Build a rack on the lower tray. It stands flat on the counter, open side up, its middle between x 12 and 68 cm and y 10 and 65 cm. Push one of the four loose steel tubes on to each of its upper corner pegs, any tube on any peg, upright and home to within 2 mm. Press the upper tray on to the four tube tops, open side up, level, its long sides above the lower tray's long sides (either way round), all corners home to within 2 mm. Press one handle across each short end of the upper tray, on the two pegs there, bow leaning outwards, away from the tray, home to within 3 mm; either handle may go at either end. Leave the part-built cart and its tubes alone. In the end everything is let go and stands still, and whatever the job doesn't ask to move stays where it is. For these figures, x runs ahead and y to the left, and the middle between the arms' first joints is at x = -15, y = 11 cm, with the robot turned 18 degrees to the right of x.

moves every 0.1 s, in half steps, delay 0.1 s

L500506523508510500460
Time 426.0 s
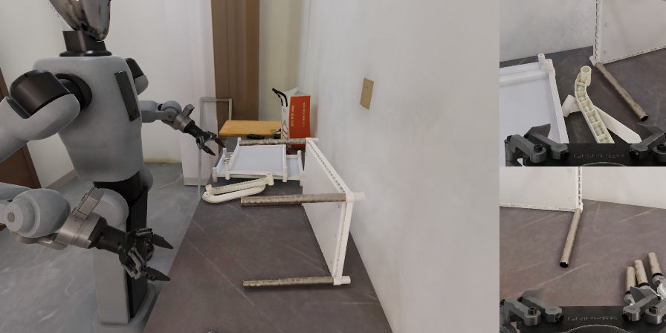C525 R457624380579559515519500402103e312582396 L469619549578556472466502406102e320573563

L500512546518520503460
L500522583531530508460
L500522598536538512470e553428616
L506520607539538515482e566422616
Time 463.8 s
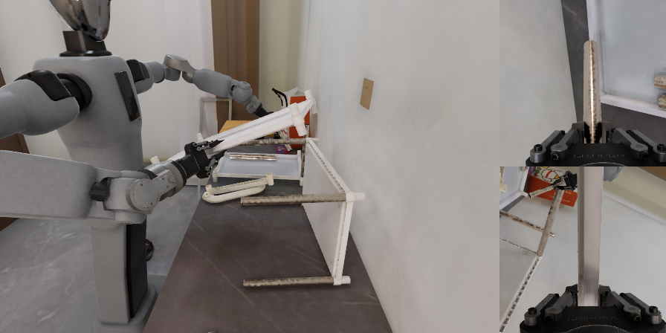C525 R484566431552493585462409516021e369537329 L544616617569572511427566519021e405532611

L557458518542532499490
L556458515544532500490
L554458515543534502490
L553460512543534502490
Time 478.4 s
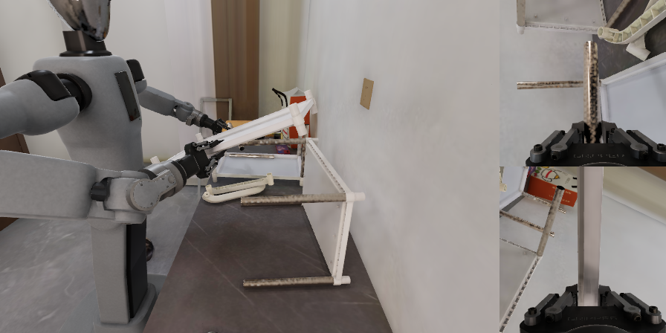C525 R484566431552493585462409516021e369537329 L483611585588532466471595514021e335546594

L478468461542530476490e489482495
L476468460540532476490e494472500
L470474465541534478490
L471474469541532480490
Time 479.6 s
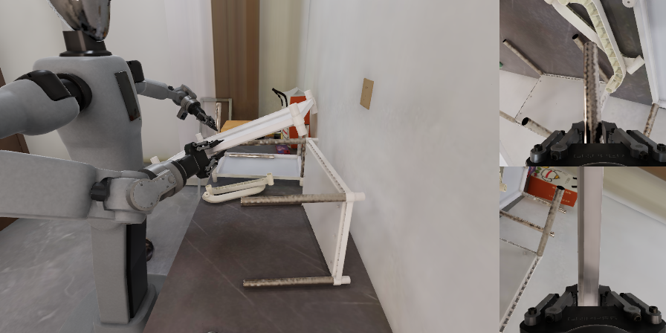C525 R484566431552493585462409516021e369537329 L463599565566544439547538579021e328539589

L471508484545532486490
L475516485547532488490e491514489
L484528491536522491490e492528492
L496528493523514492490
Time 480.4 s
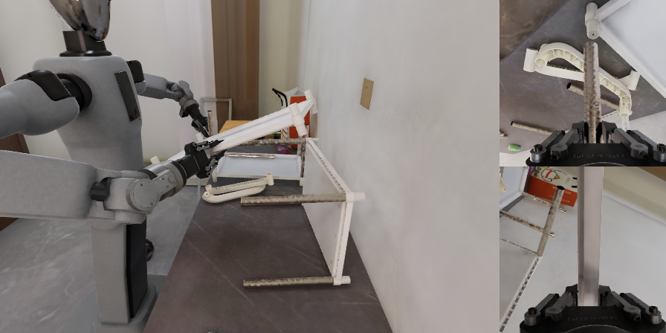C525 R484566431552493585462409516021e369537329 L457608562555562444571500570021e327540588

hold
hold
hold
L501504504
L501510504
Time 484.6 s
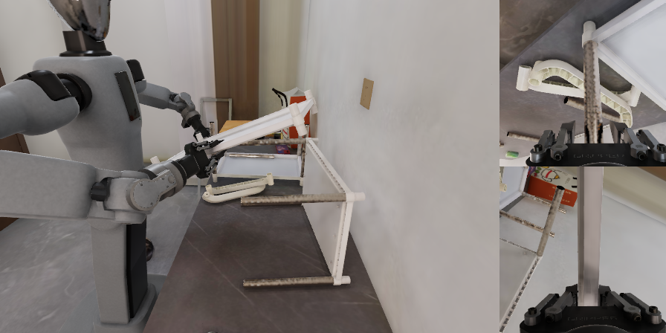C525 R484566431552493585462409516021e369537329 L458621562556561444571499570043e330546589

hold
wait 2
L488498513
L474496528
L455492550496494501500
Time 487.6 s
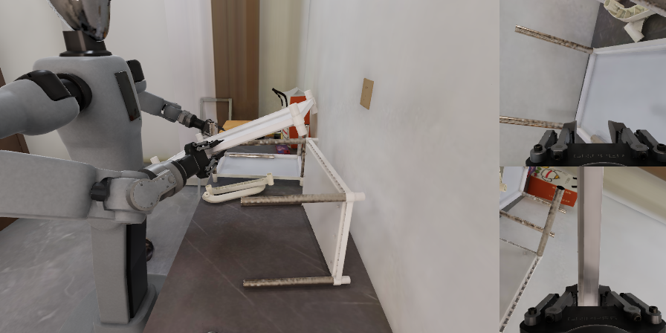C525 R484566431552493585462409516021e369537329 L471616601591539485458588475039e326544586

L536524543461474522500
L540526542461472522500
L543530541461470522500
L545530539463470523500
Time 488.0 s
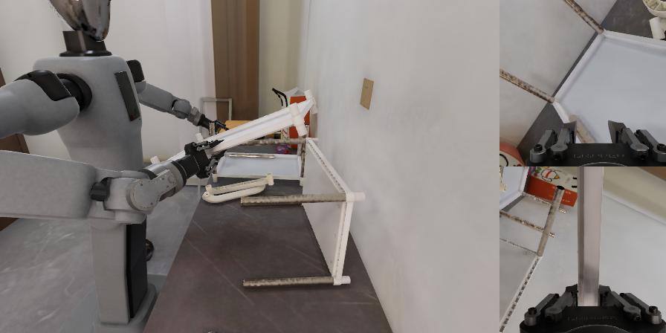C525 R484566431552493585462409516021e369537329 L479622609586550489454567441039e336542595

L548530538463468523500
L548532536465466523500e560524531
L547536532465466523500e564524530
L546538527465466523500
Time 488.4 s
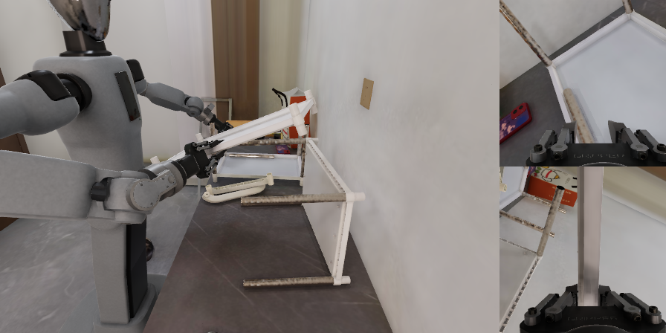C525 R484566431552493585462409516021e369537329 L488629616578562493462538416039e348545602

L542540528466466524500
L539544523468464526500
L535548522470464527500
L532546513478476519500
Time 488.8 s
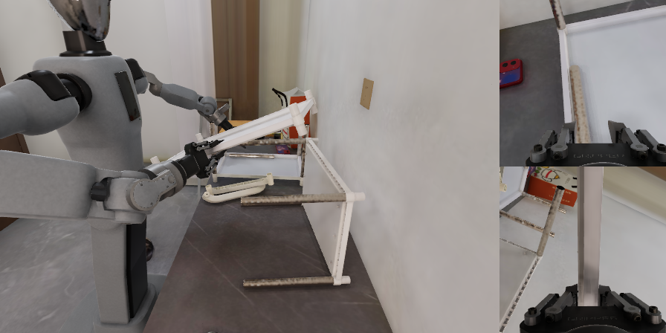C525 R484566431552493585462409516021e369537329 L497638620566575494482509402039e363547608

L523548513489484511500
L512540510496492507500
L511526505
L507512504e519484505
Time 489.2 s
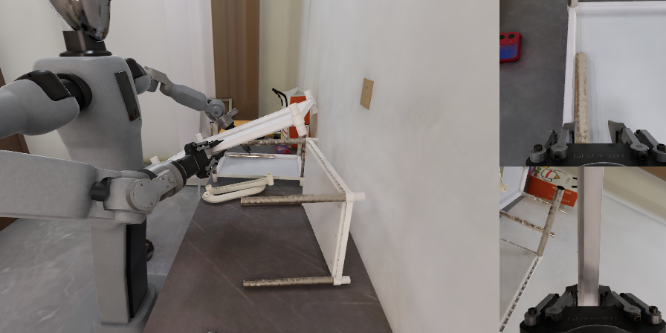C525 R484566431552493585462409516021e369537329 L501647621561579494490500400039e375545611

L501504502e508488502
L499502504
hold
hold
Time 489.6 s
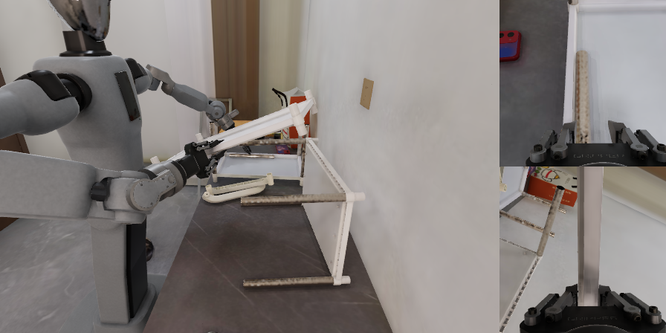C525 R484566431552493585462409516021e369537329 L502648621561579494491500400039e378543611

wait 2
L505510504
L511522505
L512524503
L506520500
L502512499
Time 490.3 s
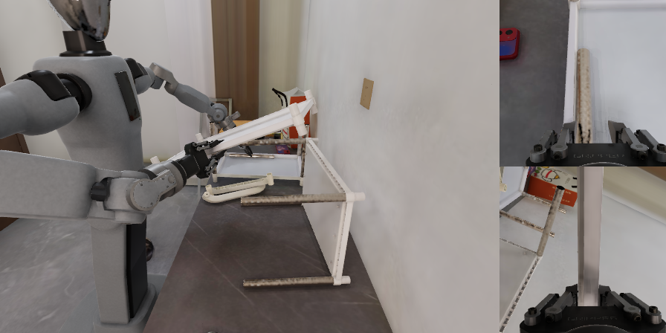C525 R484566431552493585462409516021e369537329 L504652622561579494491500400039e382542612

L501510496
L502508494
L500508492
L501508490
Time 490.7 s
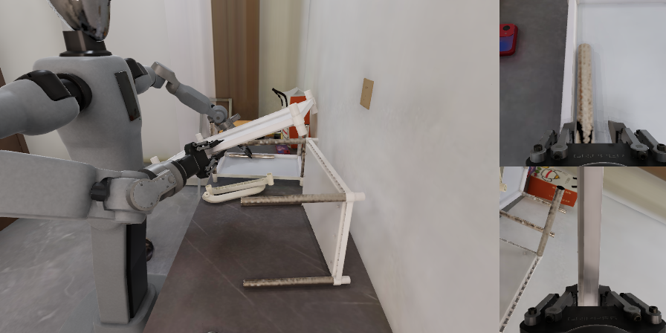C525 R484566431552493585462409516021e369537329 L503654621561579495491500400039e385541612

L501508488
L501508488
L503504490
L502500492499500498462
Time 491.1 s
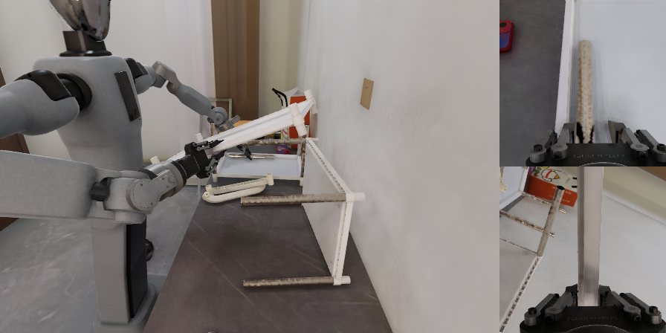C525 R484566431552493585462409516021e369537329 L503656620561579495491500400039e386540612

L502498494499500498462
L499500496500500500474
L501500498500500500480
L499500498500500500480
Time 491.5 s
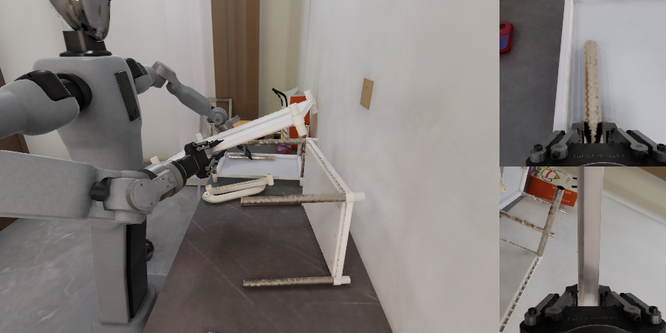C525 R484566431552493585462409516021e369537329 L504656619562579495491500400021e385540612

L499500498500500500480
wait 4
L501480498
L501462498
L507432498501506496490
L507412498505514495490
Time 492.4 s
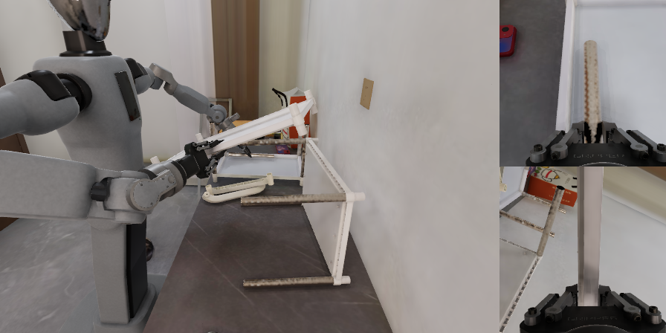C525 R484566431552493585462409516021e369537329 L503651620561579495490501400021e381542612

L506418502517528492490
L503434503525542490490
L494450507529546491490
L491454510529546491490
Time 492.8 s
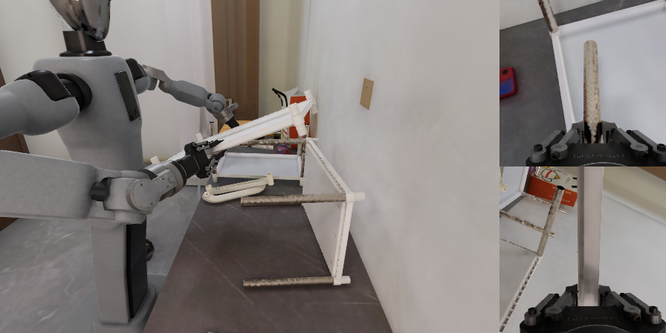C525 R484566431552493585462409516021e369537329 L503636620563577491467516407021e373543611

L485458510531544494490
L482458514532544496490
L476458510532544496490
L476456512535542495490
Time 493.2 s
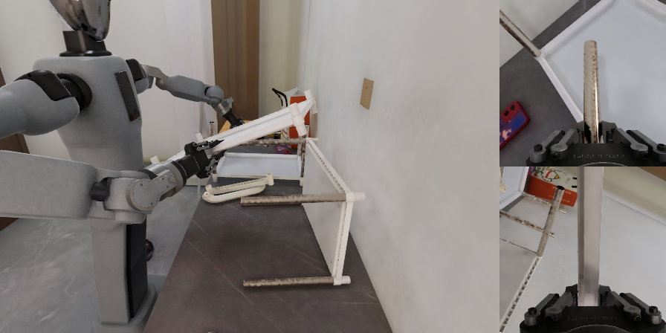C525 R484566431552493585462409516021e369537329 L499628623562578489440538430021e368542610

L468458512535542493490
L469456508535542493490
L464460509538538496490
L465458505539538494490
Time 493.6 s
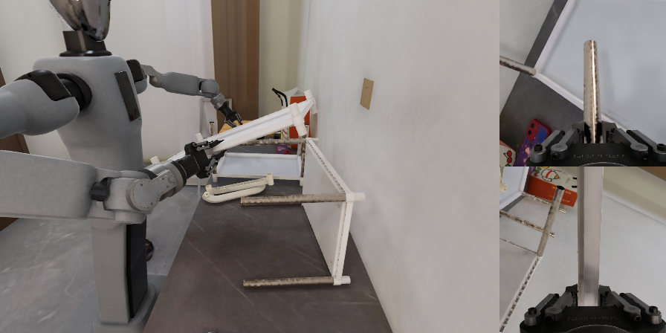C525 R484566431552493585462409516021e369537329 L492619627562578491425555464021e360541608

L462458502539540494490
L459460505541538495490
L462460502543534493490
L463464500543532493490
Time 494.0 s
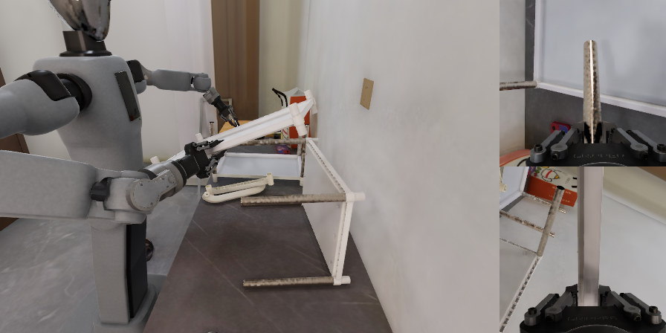C525 R484566431552493585462409516021e369537329 L483611629563578499423563504021e350540603

L466466497545532494490e443514466
L466468497545532494490e442518461
L471468492545530494490
L472472496547526494490
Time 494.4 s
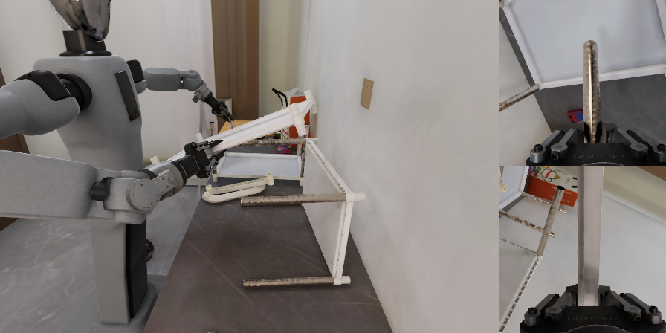C525 R484566431552493585462409516021e369537329 L475605631567573511430557543021e338541596

L472474494547528494490
L471482494546528498490
L472488496547528503490
L474492497546528505490
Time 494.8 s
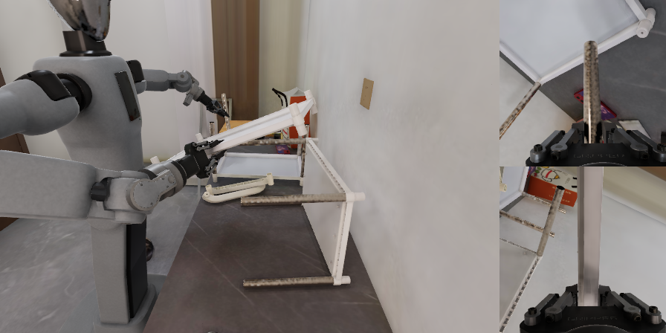C525 R484566431552493585462409516021e369537329 L469599633572565523444537574021e328541588

L475506499543530508490
L479520500542530512490
L485536500530520510490
L490548497518514509490e499518498
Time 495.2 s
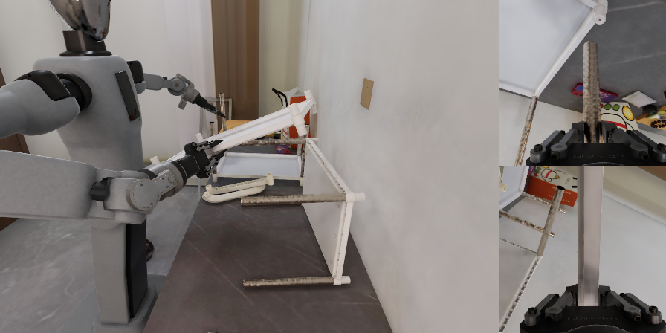C525 R484566431552493585462409516021e369537329 L465601634574561528460506591021e323537584

L497544497507508506490e501536498
L499530502
L499516504
L499506502
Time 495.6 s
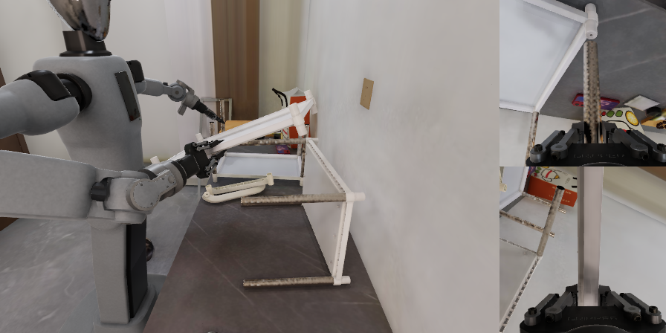C525 R484566431552493585462409516021e369537329 L464608633574562528465500593021e323540584

hold
hold
L499506502
L499510502
L501512502
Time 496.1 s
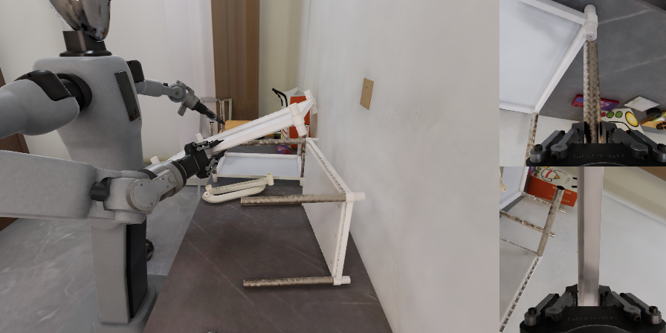C525 R484566431552493585462409516021e369537329 L464609633574562528464500593021e323541584

L502510501e501520496
L499510502e499522496
L499512502
L499514504
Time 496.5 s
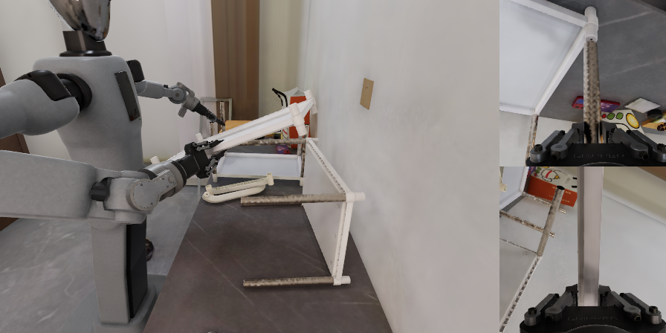C525 R484566431552493585462409516021e369537329 L464611633574562528465500594021e324543584

L499510502
L499510502
L501512502
L501512502
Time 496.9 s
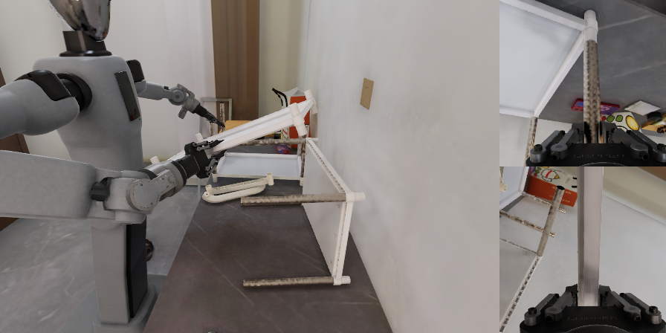C525 R484566431552493585462409516021e369537329 L464613633574562528465500593021e324544584

L503510503
L505510504
L505510504
L505512504
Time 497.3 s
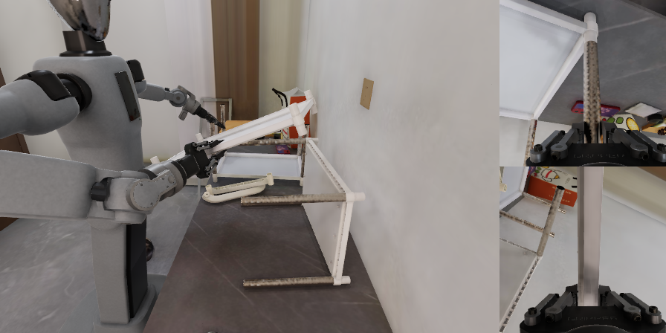C525 R484566431552493585462409516021e369537329 L465615634574562528465500593021e325545585

L503506503
L502508501
L502510501
L500512500
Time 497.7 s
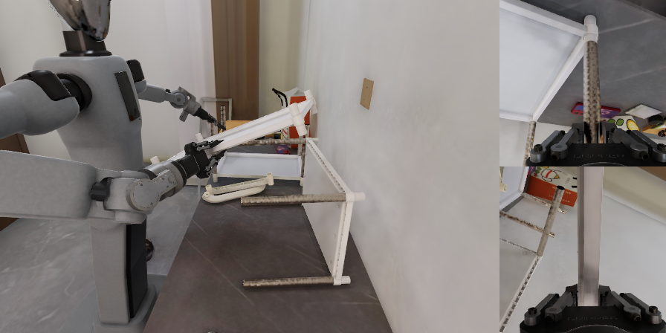C525 R484566431552493585462409516021e369537329 L465617634574562528465500593021e325545585

L499508502
L499508502
L499512502
L499514502
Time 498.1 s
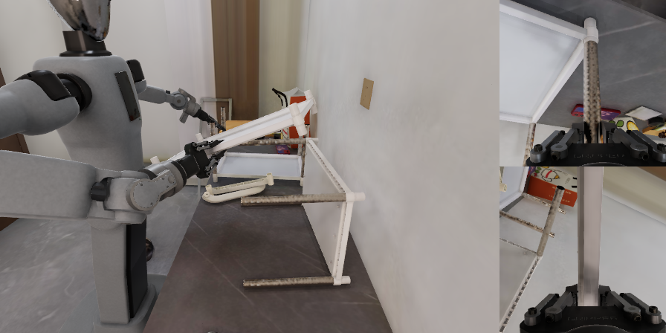C525 R484566431552493585462409516021e369537329 L465618634574562528464500593021e326546585

L499508502
L496510499
L494514498
L494518498
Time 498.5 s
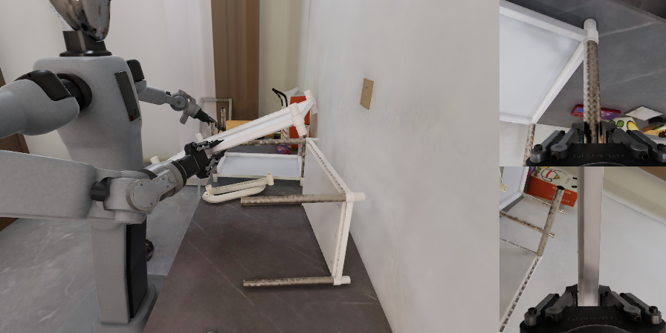C525 R484566431552493585462409516021e369537329 L465619634574561528465500594021e326546585

L492518498
L492518498
L492518500
L490522499
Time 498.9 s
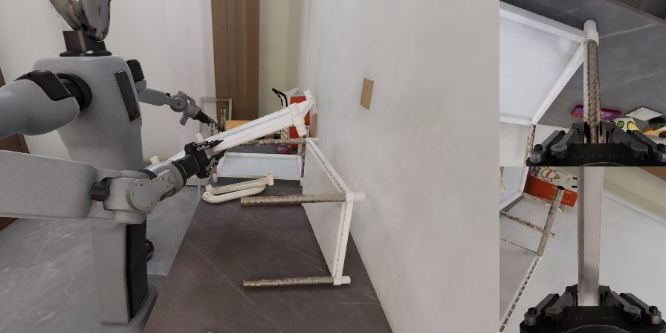C525 R484566431552493585462409516021e369537329 L465620634575561528465500594021e326546585

L488522499
L500500500500500500490
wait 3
L498502499500500500524
L498502499500500500524
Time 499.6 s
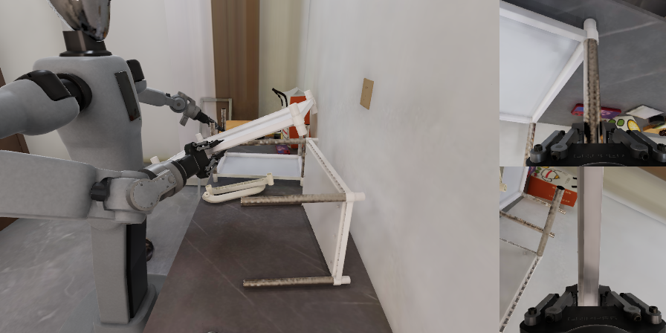C525 R484566431552493585462409516021e369537329 L466621634575560528465500594022e326547585

L500502500500500500520
L502500501500500500506
hold
hold
